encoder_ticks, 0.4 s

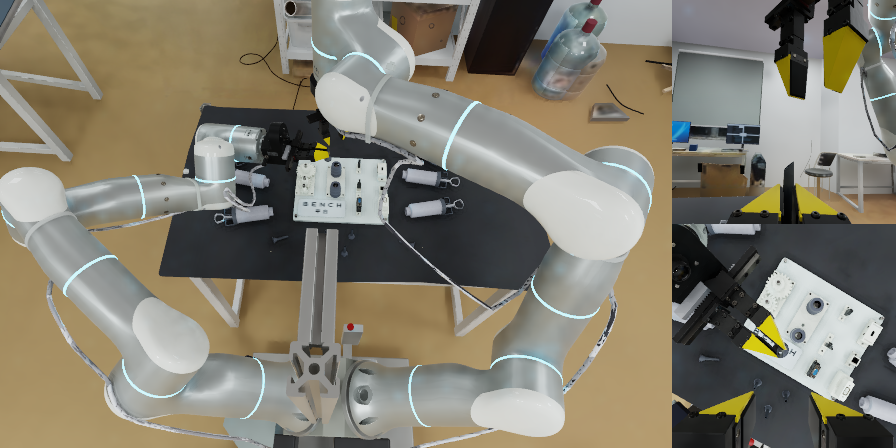R joints 60 -50 -17 84 -16 8 24, 547 29 334, 1 1 -100, 50 -87 0, 33. L joints 32 -45 -29 113 -38 37 130, 571 56 245, -17 -97 15, -99 17 1, 6. Camera -95 20 1034, 49 0 -87, 4 -100 3
2732,1476,1855,3001,1867,2140,2320,33,2407,1537,1721,3334,1616,2464,3522,6

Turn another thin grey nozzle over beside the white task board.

2732,1474,1857,3002,1867,2142,2320,34,2407,1535,1718,3333,1615,2465,3521,0
